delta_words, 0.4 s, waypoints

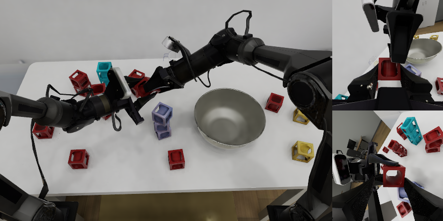R -41 490 438, -83 54 -10, 40 72 57, 68. L -62 504 447, 77 25 59, 50 35 -79, 45. Camera 695, -1 81 59, 100 2 0

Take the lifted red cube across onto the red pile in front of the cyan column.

R right 82 down 4 near 1 tipaway 3 cw 8 tipright 16 L left 47 up 59 away 38 tipnear 2 ccw 20 tipleft 13 close 25
